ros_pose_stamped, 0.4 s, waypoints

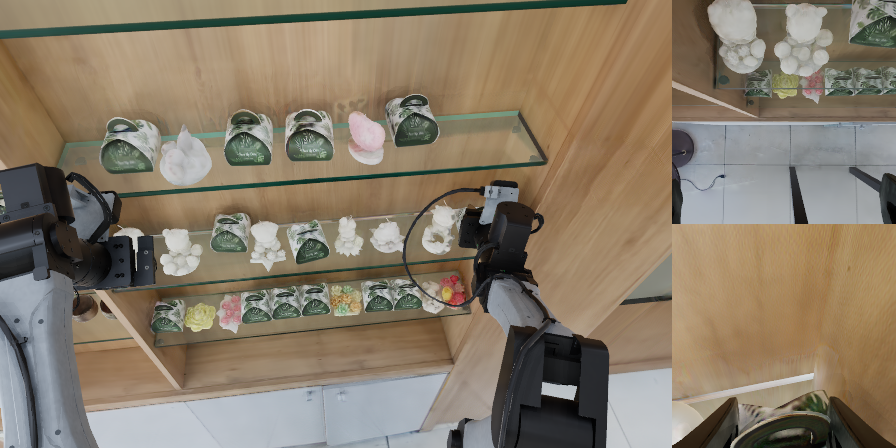R 420 -347 85, 92 -20 -34, -21 -98 0, 43. L 278 282 203, 50 2 -87, 3 -100 -1, 98. Camera -118 1 761, 62 -7 -78, -11 -99 0
right_pose: {position: {x: 0.4199, y: -0.3467, z: 0.0847}, orientation: {x: 0.813, y: -0.087, z: 0.573, w: 0.061}}
right_gripper: {position: 0.0432}
left_pose: {position: {x: 0.2783, y: 0.2822, z: 0.2032}, orientation: {x: -0.966, y: -0.011, z: -0.256, w: 0.008}}
left_gripper: {position: 0.0982}

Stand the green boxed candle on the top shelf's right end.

right_pose: {position: {x: 0.4191, y: -0.3478, z: 0.0931}, orientation: {x: 0.807, y: -0.087, z: 0.581, w: 0.061}}
right_gripper: {position: 0.0401}
left_pose: {position: {x: 0.2783, y: 0.2822, z: 0.2033}, orientation: {x: -0.966, y: -0.011, z: -0.256, w: 0.008}}
